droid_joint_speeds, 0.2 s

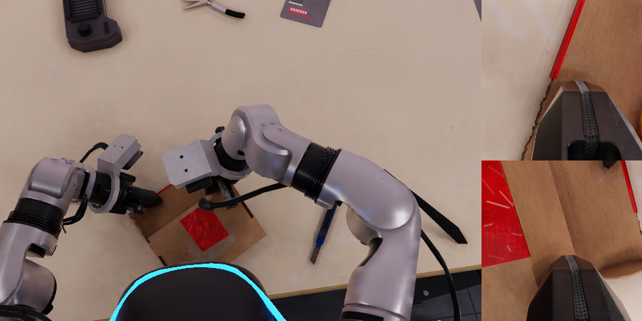R joints -92 -41 71 12 29 36 69, 297 -6 84, -11 40 -91, 97 25 -1, 0. L joints -70 42 -47 36 -53 66 -48, 316 85 14, 1 -65 -76, -50 -66 56, 0. Camera 31 -32 791, 40 -3 -92, -11 -99 -1

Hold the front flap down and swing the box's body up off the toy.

[0.06, -0.51, -0.19, -0.72, 0.26, 0.26, -0.04, 1.00, 0.01, 0.00, 0.03, -0.01, -0.02, 0.03, 0.04, 1.00]
